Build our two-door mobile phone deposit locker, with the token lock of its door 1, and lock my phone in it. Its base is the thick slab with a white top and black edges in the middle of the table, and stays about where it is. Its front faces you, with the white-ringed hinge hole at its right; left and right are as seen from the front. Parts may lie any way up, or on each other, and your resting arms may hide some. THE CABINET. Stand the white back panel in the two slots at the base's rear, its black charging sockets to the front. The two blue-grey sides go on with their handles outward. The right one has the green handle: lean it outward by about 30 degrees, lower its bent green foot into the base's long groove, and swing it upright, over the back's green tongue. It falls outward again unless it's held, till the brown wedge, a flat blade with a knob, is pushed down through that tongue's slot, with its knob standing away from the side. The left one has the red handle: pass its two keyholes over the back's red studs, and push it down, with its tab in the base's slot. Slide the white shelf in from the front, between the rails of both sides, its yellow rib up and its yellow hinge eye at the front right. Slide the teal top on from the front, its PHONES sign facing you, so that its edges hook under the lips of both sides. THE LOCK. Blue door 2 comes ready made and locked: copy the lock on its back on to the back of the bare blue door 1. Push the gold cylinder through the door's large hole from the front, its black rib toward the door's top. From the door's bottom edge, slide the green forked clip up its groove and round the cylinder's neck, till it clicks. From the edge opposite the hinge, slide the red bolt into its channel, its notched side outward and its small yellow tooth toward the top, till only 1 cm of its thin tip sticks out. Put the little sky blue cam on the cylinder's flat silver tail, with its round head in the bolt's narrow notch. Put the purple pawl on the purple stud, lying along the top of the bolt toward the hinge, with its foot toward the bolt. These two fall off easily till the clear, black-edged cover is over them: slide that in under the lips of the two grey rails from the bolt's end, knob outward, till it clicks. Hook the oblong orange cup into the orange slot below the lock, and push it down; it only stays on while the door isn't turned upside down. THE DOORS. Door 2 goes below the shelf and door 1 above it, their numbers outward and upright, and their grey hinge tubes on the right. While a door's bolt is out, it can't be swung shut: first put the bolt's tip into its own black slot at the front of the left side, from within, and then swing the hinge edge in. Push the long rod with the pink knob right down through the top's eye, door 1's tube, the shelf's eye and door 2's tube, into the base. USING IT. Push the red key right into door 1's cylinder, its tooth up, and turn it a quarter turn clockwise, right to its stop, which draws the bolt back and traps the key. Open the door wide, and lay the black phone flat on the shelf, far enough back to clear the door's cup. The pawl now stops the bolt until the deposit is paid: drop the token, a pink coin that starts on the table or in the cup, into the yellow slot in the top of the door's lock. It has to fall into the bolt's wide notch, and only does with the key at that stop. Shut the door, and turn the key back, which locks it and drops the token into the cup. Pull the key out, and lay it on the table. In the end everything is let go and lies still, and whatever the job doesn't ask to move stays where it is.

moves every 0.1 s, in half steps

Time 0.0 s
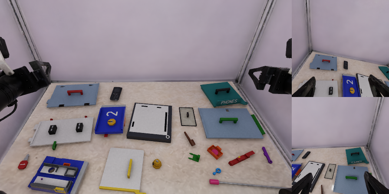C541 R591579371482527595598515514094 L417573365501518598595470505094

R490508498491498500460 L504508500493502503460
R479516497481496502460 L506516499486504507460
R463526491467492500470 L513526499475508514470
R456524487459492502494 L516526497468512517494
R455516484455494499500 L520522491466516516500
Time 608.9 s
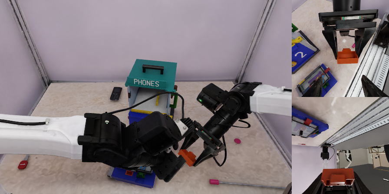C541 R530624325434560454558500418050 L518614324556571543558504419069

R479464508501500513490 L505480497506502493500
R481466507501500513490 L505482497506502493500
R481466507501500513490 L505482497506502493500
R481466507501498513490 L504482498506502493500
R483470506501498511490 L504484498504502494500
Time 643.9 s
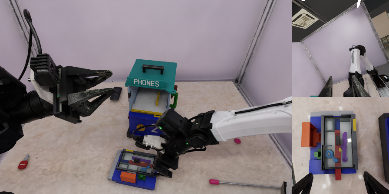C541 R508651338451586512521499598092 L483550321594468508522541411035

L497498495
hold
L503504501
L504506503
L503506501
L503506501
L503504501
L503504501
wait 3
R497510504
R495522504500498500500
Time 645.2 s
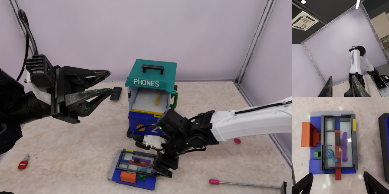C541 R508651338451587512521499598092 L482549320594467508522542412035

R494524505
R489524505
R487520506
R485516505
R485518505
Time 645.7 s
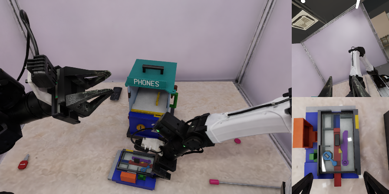C541 R507656338453587511521499598092 L482550321594468508522542412035

R485518505
R485516505
R486512504
R489506505
R491502504
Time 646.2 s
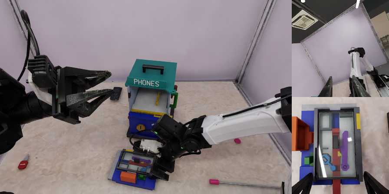C541 R506658339453587511521499598092 L483550321594468508522542412035

R493500503
R493500503
R495502503
R495502503
hold
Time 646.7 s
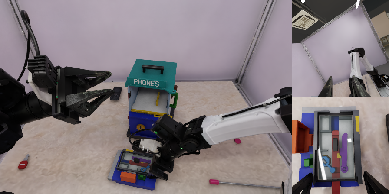C541 R505658339451587512521498598092 L483550321594468508522542412035

hold
hold
hold
R502502499502500499460
R502500499502500499460
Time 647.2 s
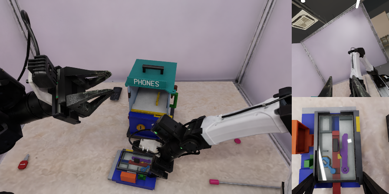C541 R505658339451586512521499598082 L483550321594468508522542412035

R502500499500500500460
R501500497500500500460
R501500497500500500460
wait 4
R501488497
R501474497
R502462499
R502450499
R502452499
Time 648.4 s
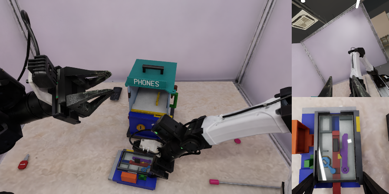C541 R506658339452587511521499598083 L483550321594468508522542412034

R497454499
R492456502
R488456503
R488456503
R488456503
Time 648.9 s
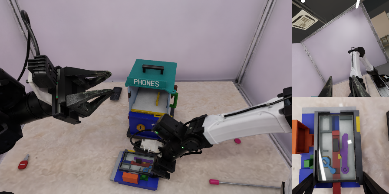C541 R507657338454588511521499598083 L483550321594468508522542412034

R486458504503500505490
R482462508504500509490
R476466511503500512490
R476472511504500514490
R480480509503500512490
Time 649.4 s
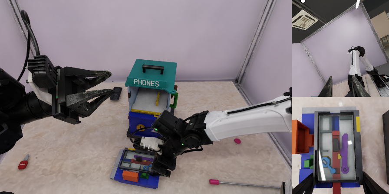C541 R507653338455588511521498598083 L483550321594468508522542412034

R486488507502500510490
R487494506502500508490
R491496504
R495500503
hold
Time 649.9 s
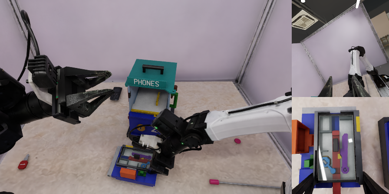C541 R505652339451586513521497598083 L483550321594468508522542412034

R501504497
R503506496
R505506496
R505506496
R505506497
R505506497
R505506497
R505506497
R506478499
R507450501
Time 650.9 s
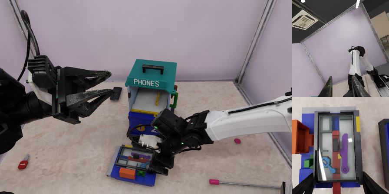C541 R505651339451586512520498598083 L483550321594468508522542412034

R512422501501500502490
R511394508503502507490
R510382513505502511490
R510410513503502507490
R515420508501502506490
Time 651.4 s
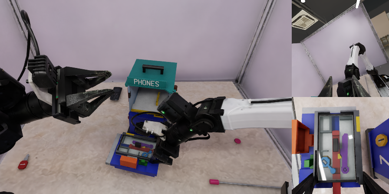C541 R506635340446583515522497598083 L483550321594468508522542412034

R521428503500502504490
R528416502501502506490
R520420504503500507490
R518408505505500511490
R521408503505500511490
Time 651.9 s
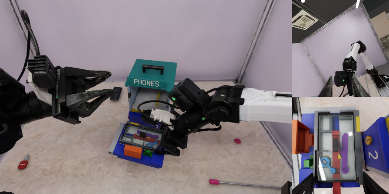C541 R511623340443580516524497597083 L483550321594468508522542412034

R529406500502500510490
R525422502503500507490
R526416499504500509490
R529418495504498509490
R536412492502498510490
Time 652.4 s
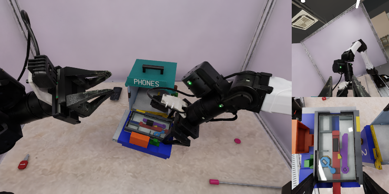C541 R516609340439577518525497597083 L483550321594468508522542412034

R528424494502500510490
R529418491503498512490
R532418487503498512490
R537414485503498512490
R531426490503498512490
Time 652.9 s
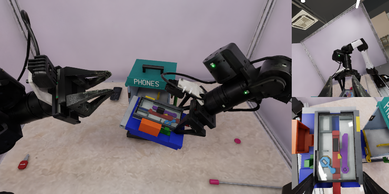C541 R523595338433572520526498596083 L483550321594468508522542412034

R531422486504498514490
R530422484504496514490
R535416481505496515490
R526428485504496514490
R525422482506496517490
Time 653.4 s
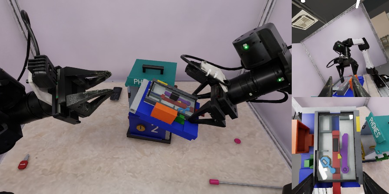C541 R530581334427564522527498596083 L483550321594468508522542412034

R521420479505494520490
R522412476504492522490
R517426483504492518490
R503416483506488526490
R490414483507484530490
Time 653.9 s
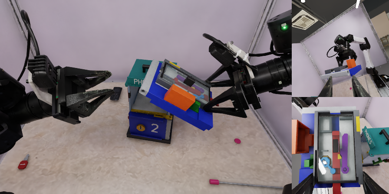C541 R534568331419554521524499597083 L483550321594468508522542412034

R483422488507482530490
R463414495513478536490
R445406501519474544490
R427410505524468551490
R418418510526464552490
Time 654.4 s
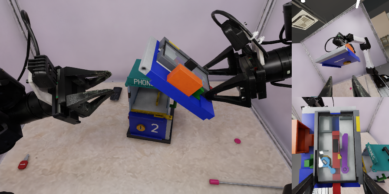C541 R530556328407536513513497599083 L483550321594468508522542412034

R414442509528462551490
R416466509528462546490
R423482501532464545490
R433486494535464546490
R449488480539466546490
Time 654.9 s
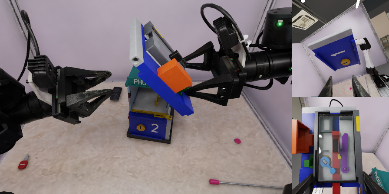C541 R518555328401512496495486599083 L483550321594468508522542412034

R461490468542466547490
R478494453542468547490 L515494499
R493492448542470547490 L529488500
R501486460535480537490 L528488502
R502480471528486531490 L528486509
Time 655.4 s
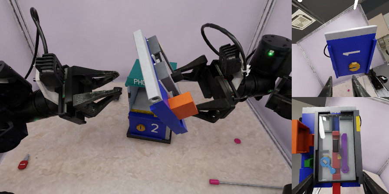C541 R516558321403493478482466592083 L487549319595469504518541411034

R499482483522492523490 L524486513502494499500
R498498490514496516490 L525482510503494496500
R494510496509498509490 L523484511504492498500
R490514502504500505490 L517488512504492498500
R487514506 L514486511503492496500
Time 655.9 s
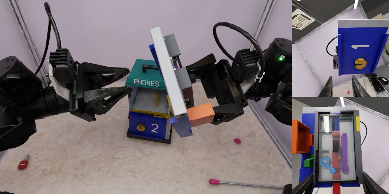C541 R518555317405486471480456587083 L492547320595469504517541411034

R486512509 L514486511503492496500
R485514511 L516488510502492499500
R484518514496506497490 L513488509504492498500
R485518516496506497490 L507488510504492498500
R485518516496506497490 L502494510504492498500
